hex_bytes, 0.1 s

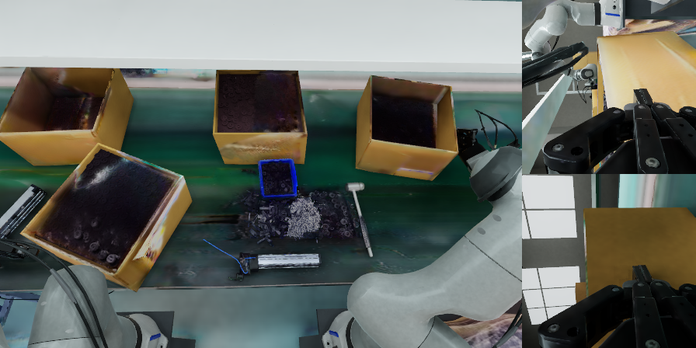R 714 821 674, -18 12 98, 2 99 -12, 0. L -577 803 208, 99 11 -11, -11 99 1, 0. Camera 942, 3 87 50, 100 -3 0

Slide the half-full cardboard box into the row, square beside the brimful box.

7EA7EE8127FC7EA7F9FF0800800800800800800FFF
